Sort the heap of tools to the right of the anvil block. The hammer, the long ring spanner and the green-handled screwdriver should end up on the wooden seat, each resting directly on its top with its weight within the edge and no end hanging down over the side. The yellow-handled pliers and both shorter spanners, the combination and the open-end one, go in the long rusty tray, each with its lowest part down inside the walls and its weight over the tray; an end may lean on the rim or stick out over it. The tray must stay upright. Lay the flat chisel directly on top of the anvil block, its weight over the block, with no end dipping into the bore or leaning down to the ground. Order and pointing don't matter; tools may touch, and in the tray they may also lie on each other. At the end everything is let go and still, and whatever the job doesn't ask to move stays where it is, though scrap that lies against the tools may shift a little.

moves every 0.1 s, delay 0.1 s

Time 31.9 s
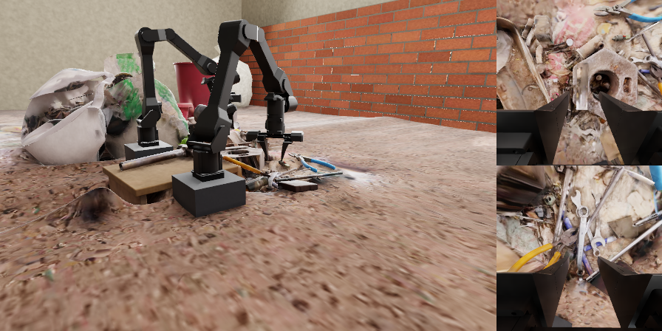C516 R521571516501600497598499480044 L480553584533594510533498406046

hold
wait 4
R499504500500500501483
R498508500500501501483
R498509500500501500494
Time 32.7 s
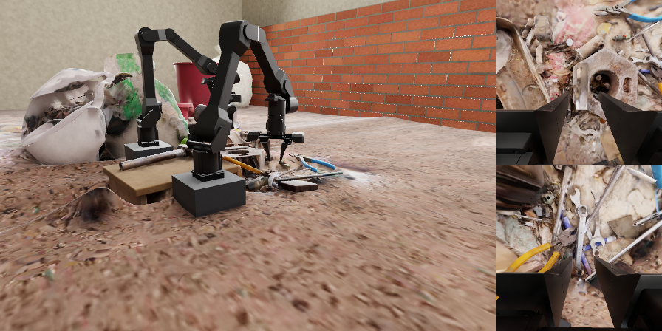C516 R521572516500600497598500480020 L480553584533594510533498406046

R499509499500501500507
R499509500
R498509499499501500500
R498509499499502500500
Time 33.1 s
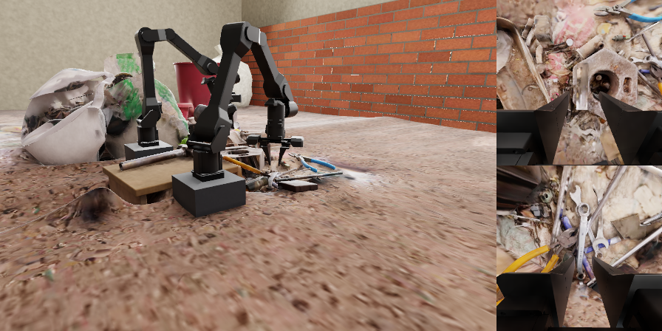C516 R521576516500600497598500478026 L480553584533594510533498406046

R498509499
R499509500
R499508500500501500500
R499508499
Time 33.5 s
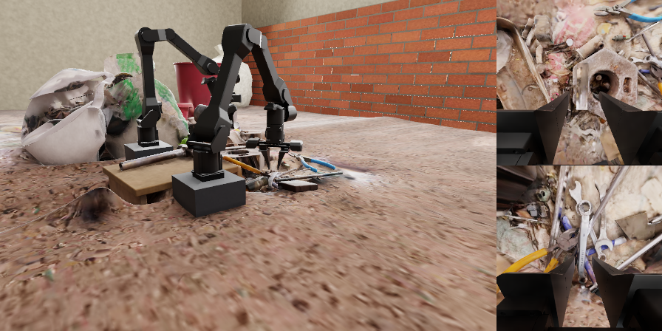C516 R520579516500600497597500477026 L480553584533594510533498406046

R499507499500502500500
R499506500
R500506500
R500506499
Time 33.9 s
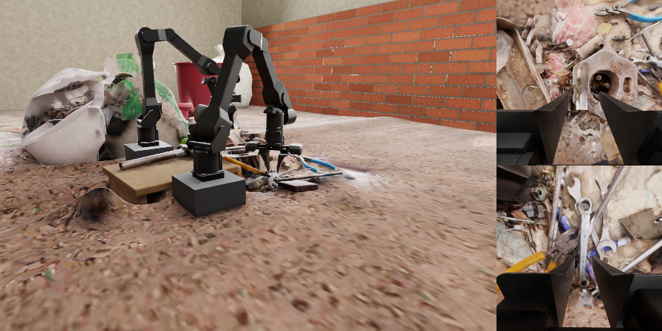C516 R520581516500600497597500475026 L480553584533594510533498406046

R500505499
R500504499
R500505500
R499505499
